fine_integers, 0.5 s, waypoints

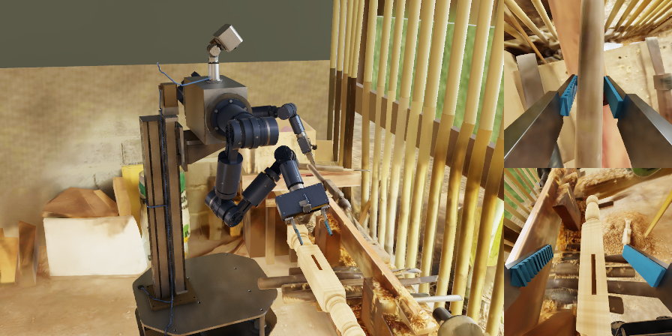R 216 -587 204, 3 -76 -65, -96 17 -24, 91. L 647 229 112, 30 -32 -90, -48 -87 14, 33. Base. Head -6 52. Camera -442 -1749 914, 34 88 -34, 93 -36 0
21588,-58693,20444,15001,-19918,9418,9055,64673,22884,11245,27634,-6688,5526,3278,0,0,0,-962,8990

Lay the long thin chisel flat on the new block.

21598,-58685,20463,14998,-19917,9423,9014,65700,21593,9862,27448,-7193,5479,0,0,0,-14,-957,8964
